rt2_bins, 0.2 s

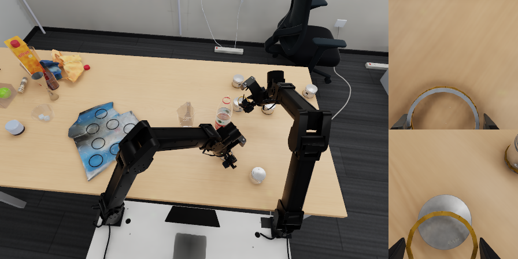R 518 -195 70, 43 50 -75, 75 -67 -1, 58. L 267 -109 21, 23 -35 -91, -84 -55 0, 58. Camera -158 1 867, 54 3 -84, 6 -100 1

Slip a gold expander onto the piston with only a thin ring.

0 129 129 124 128 128 128 123 128 128 126 128 128 128 123
